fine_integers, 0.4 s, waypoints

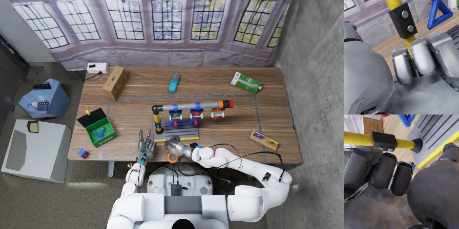R 388 43 123, 77 1 -64, -15 -97 -19, 64, tips -62 -122 240, -59 -199 240, -21 -141 139, -5 -146 136, 10 -155 126. L 438 203 147, 85 -22 48, 35 -44 -83, 81, tips -57 118 230, -58 213 230, -19 148 133, 3 148 132, 18 157 122. Camera -38 34 1387, 43 1 -90, -1 -100 -2
38827,4256,12320,-27309,3346,-12694,6372,-6158,-12186,24023,-5928,-19910,24019,-2117,-14120,13862,-547,-14608,13601,970,-15539,12605,43759,20301,14656,-9551,8680,-19198,8090,-5725,11765,23010,-5801,21302,22959,-1896,14775,13315,256,14822,13213,1838,15667,12164

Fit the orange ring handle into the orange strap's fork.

31498,5615,6479,-29698,3978,-11156,8516,-6563,-11158,23865,-6525,-21062,23877,-2118,-14120,13861,-546,-14607,13601,970,-15539,12605,48555,23520,18395,-8080,7615,-18486,8304,-5714,11795,23014,-5787,21267,22963,-1896,14775,13315,255,14823,13212,1837,15667,12164
